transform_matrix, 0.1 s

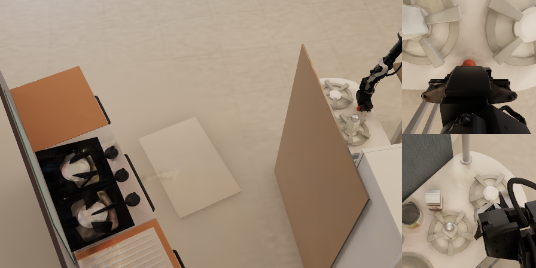R 211 -136 29, -1 1 -100, -1 -100 -1, 21. Camera 1033 898 1466, -12 -58 -81, -98 20 0
matrix: 1.000 -0.011 -0.006 0.211 -0.011 -1.000 0.006 -0.136 -0.006 -0.006 -1.000 0.029; gripper: 0.021

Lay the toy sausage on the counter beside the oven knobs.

matrix: 1.000 -0.002 -0.004 0.212 -0.002 -1.000 0.012 -0.133 -0.004 -0.012 -1.000 0.019; gripper: 0.016
